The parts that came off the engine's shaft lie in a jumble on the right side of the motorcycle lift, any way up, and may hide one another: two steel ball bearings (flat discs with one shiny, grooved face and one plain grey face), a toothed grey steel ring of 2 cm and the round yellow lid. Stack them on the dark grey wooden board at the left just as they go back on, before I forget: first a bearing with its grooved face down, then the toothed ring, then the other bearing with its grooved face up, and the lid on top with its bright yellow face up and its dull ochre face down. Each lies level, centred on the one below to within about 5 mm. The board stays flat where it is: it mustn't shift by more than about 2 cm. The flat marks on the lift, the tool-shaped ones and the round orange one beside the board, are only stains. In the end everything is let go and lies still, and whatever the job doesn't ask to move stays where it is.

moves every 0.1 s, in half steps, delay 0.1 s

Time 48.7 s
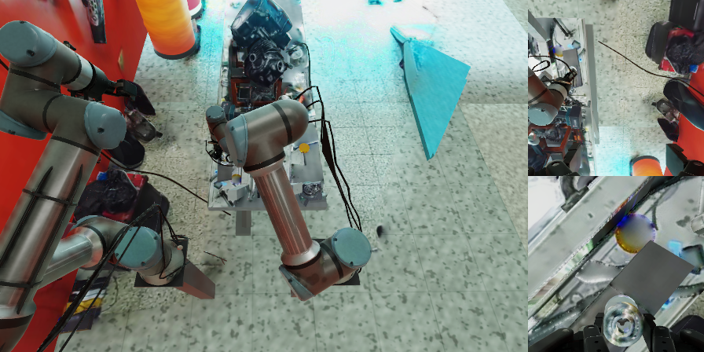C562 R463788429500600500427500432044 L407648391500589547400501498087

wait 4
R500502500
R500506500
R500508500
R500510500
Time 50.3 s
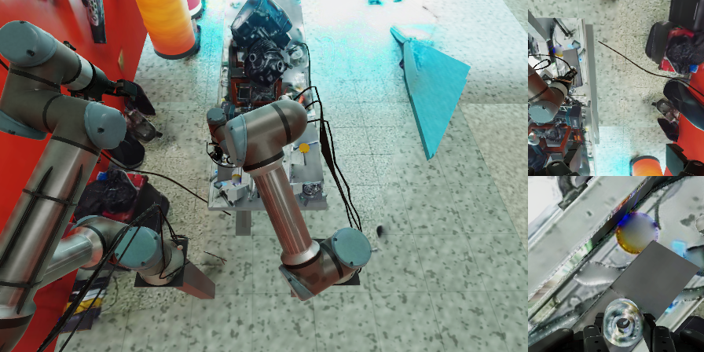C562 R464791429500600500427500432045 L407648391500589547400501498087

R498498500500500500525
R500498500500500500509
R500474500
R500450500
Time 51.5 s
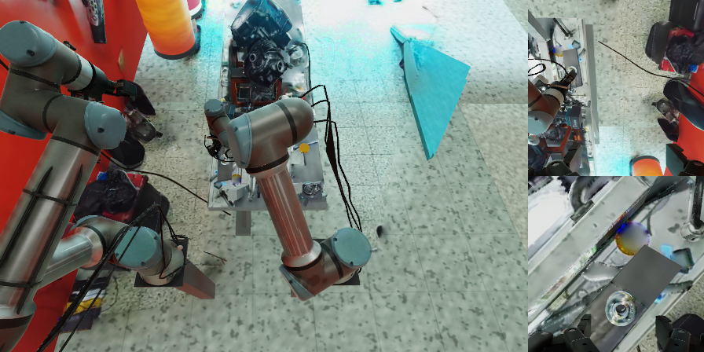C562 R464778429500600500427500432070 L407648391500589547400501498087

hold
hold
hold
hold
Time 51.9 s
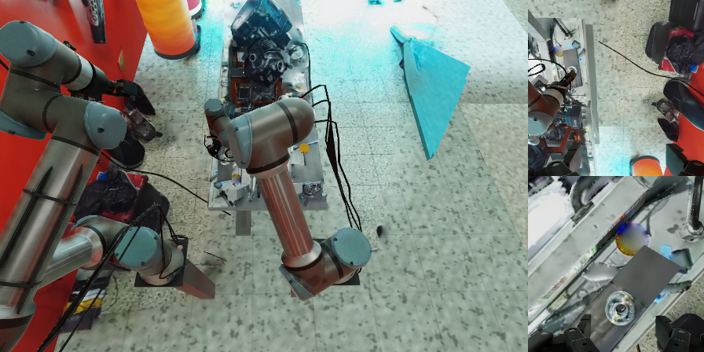C562 R464778429500600500427500432070 L407648391500589547400501498087

hold
R522502514
R579504548500504500500
R666506589500506500500
R766506623500510500500
R736506606500508500500
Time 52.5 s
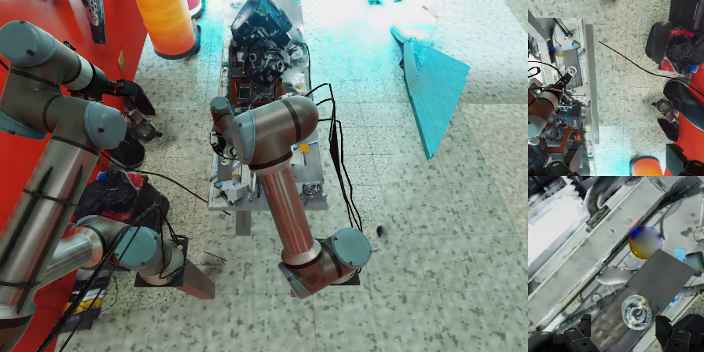C562 R480778438500600499425500433070 L407648391500589547400501498087

R803506609500510500500
R731504574500506500500
R793504570500508500500
R724504547500506500500
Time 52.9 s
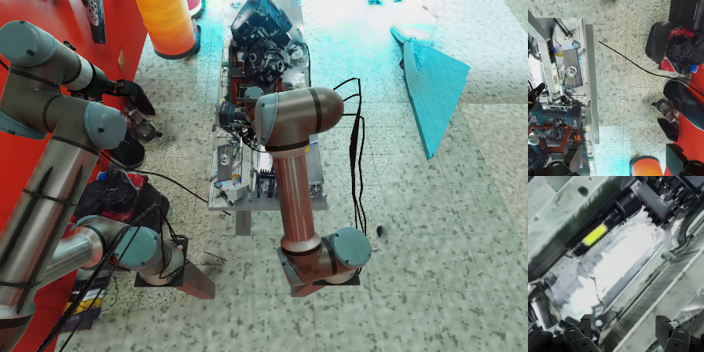C562 R508779448500600499424500436070 L407648391500589547400501498087

R780504539500508500500
R712504524500506500500
R747504514502508500500
R745504500502508500500
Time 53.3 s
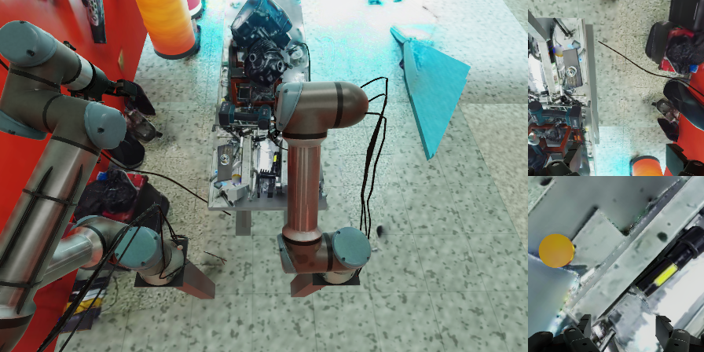C562 R538779453500600499422500438070 L407648391500589547400501498087

R716502493502506500500
R658502491
R598500494
R552500497
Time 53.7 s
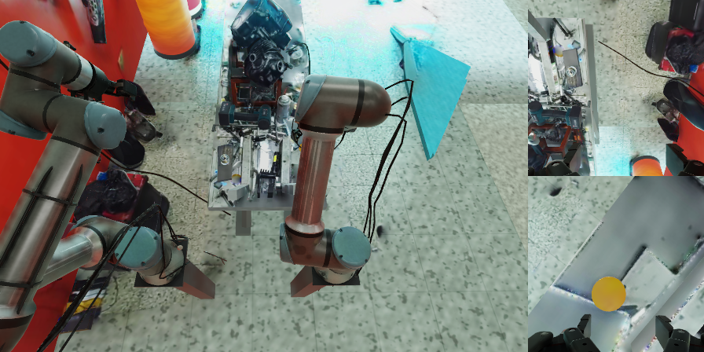C562 R563780452500600500420500440070 L407648391500589547400501498087

R524500497
R510500499
R504500500
hold
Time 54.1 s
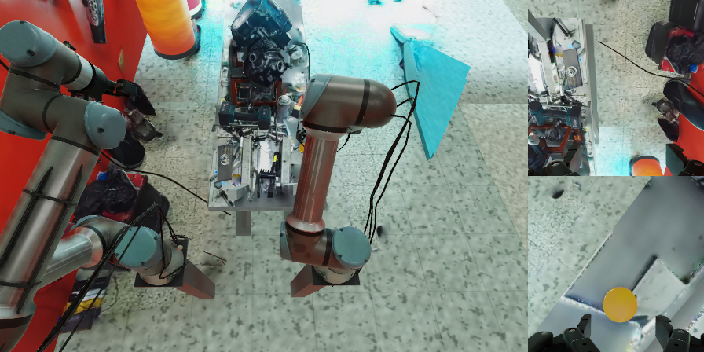C562 R565780452500600500420500440070 L407648391500589547400501498087

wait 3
R498534502
R498596502
R498630500
R498616500
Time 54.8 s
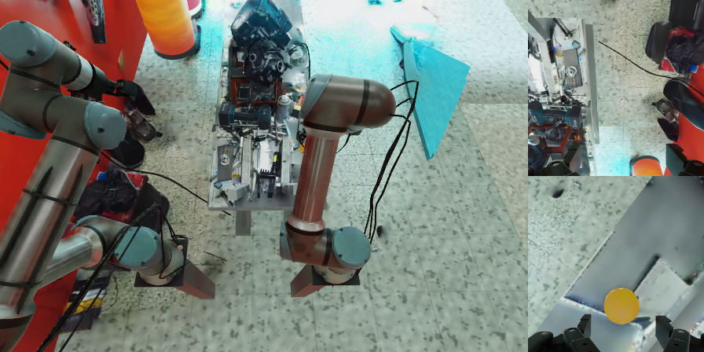C562 R565785452500600500420500440070 L407648391500589547400501498087

R498584498
R498550498
R498526498
R500514498
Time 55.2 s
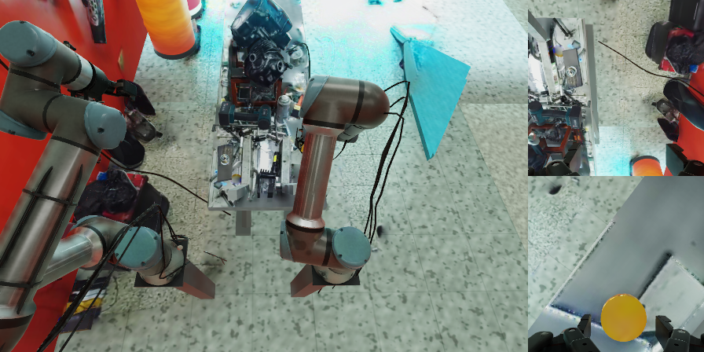C562 R565795452500600500420500440070 L407648391500589547400501498087

R500508498
R500506498
R500502500
hold
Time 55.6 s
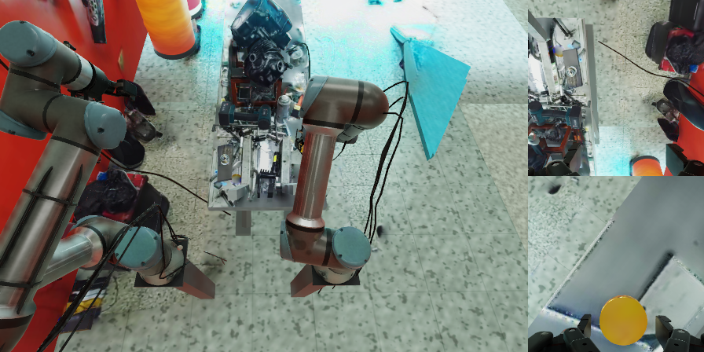C562 R565796452500600500420500440070 L407648391500589547400501498087

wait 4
R500502500
R500506500
R500508500
R500510500
R498512500
R500512500
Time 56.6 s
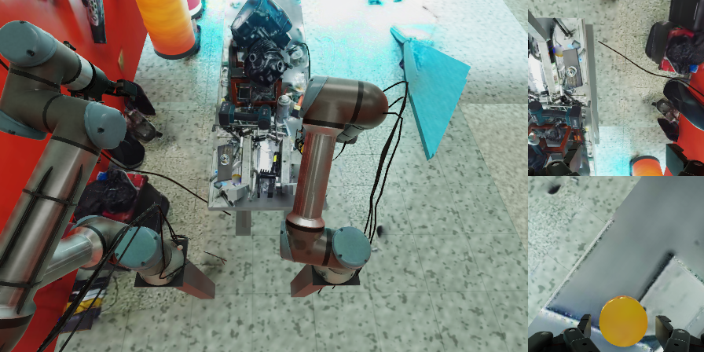C562 R565797452500600500420500440070 L407648391500589547400501498087

R500512500
R500512500
R500510500
R500510500
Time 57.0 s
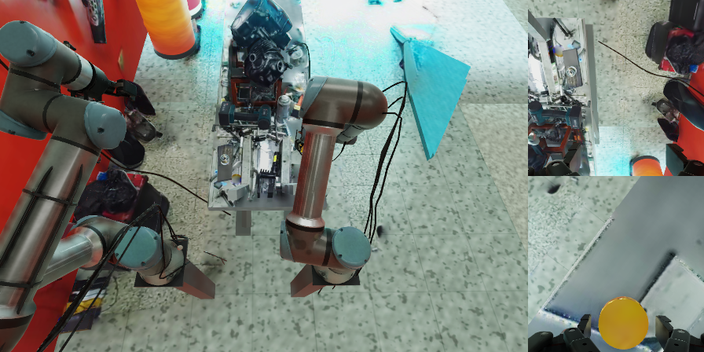C562 R565798452500600500420500440070 L407648391500589547400501498087

R500510500
R500510500
R500510500
R500510500
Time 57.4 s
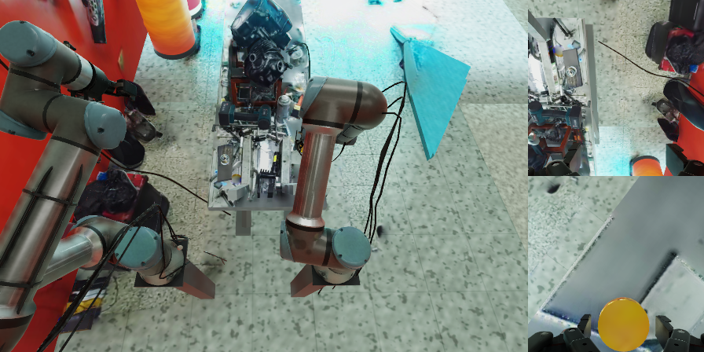C562 R565799452500600500420500440070 L407648391500589547400501498087

R500508500
R500508500
R500508500
R500504500500500500460
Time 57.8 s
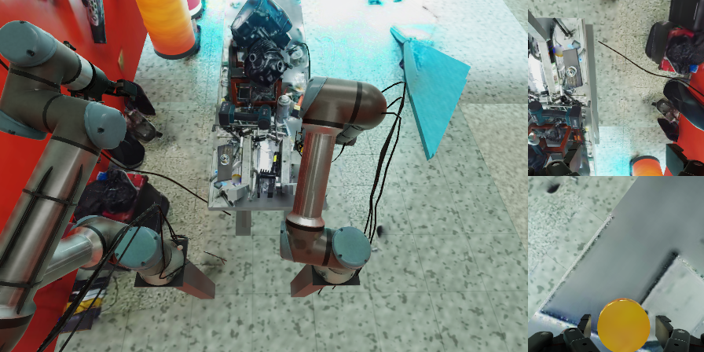C562 R565800452500600500420500440070 L407648391500589547400501498087

R500500500500500500460
R500500500500500500460
hold
R500500500500500500460
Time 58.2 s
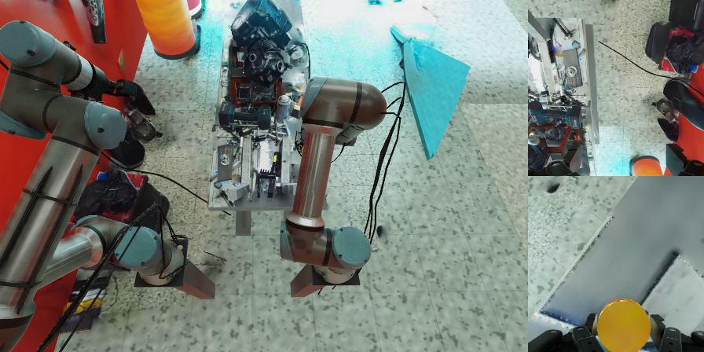C562 R565800452500600500420500440054 L407648391500589547400501498087

R500500500500500500460
R500500500500500500460
R490464501501504506460
R482428500501506510490
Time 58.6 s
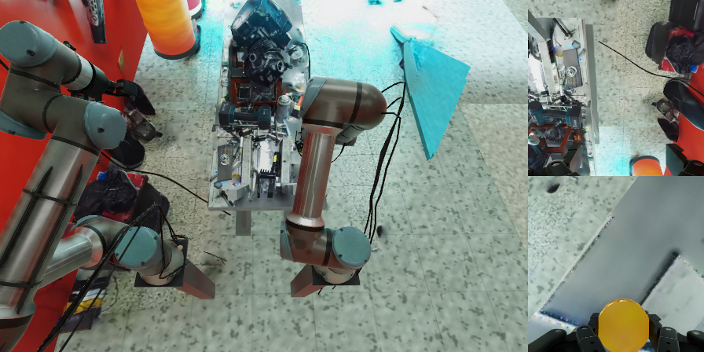C562 R565799452500600500420500440054 L407648391500589547400501498087

R474414501503516524490
R470414501506524534490
R468422501507532544490
R464430502507536550490
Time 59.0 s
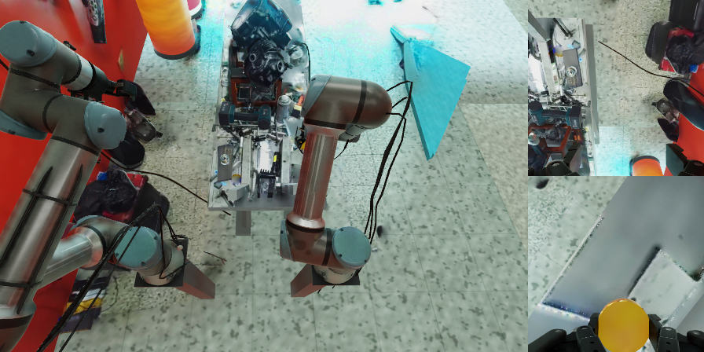C562 R562790452490599502416492446054 L407648391500589547400501498087

R462434502508540553490
R458436502508540555490
R456438503508540555490
R454438503508538557490
